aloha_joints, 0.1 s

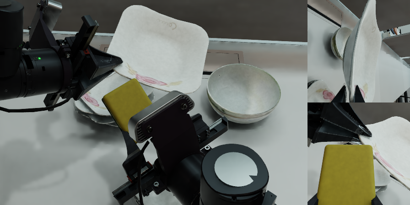R joints 58 75 37 32 19 -8, 277 13 230, 78 61 -11, 62 -77 15, 47. L joints -28 76 63 -10 16 -61, 361 65 266, 65 -66 -39, 2 -50 87, 9. Camera -25 -28 609, 67 5 -74, 8 -100 0
[-0.493, 1.324, 1.096, -0.170, 0.271, -1.070, 0.10, 1.006, 1.309, 0.648, 0.566, 0.333, -0.135, 0.53]

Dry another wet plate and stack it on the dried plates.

[-0.479, 1.360, 1.067, -0.168, 0.359, -0.921, 0.00, 0.887, 1.113, 0.646, 0.221, 0.072, -0.104, 0.03]
